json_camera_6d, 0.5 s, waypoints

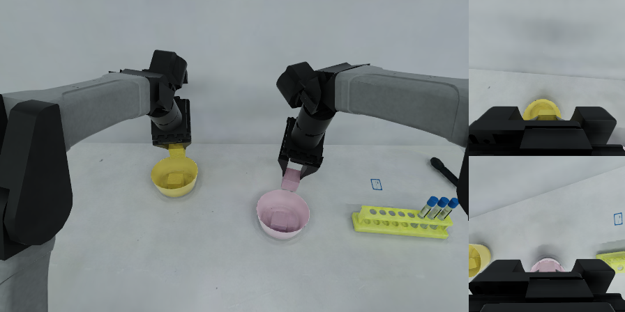R 128 41 647, -3 46 89, 96 26 -10, 31. L -139 -22 696, -3 16 99, 100 -6 4, 31. Camera 586, 1 -72 -69
{"right": {"position": [0.128, 0.041, 0.647], "rotation": [0.279, -0.851, 0.444, 0.960, 0.261, -0.104], "gripper": 0.031}, "left": {"position": [-0.139, -0.022, 0.696], "rotation": [-0.069, -0.986, 0.153, 0.997, -0.064, 0.042], "gripper": 0.031}}

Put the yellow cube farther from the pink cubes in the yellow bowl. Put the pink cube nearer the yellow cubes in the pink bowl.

{"right": {"position": [0.111, 0.044, 0.637], "rotation": [0.347, -0.846, 0.404, 0.938, 0.315, -0.146], "gripper": 0.000}, "left": {"position": [-0.146, -0.033, 0.713], "rotation": [-0.006, -0.992, 0.125, 1.000, -0.008, -0.010], "gripper": 0.000}}
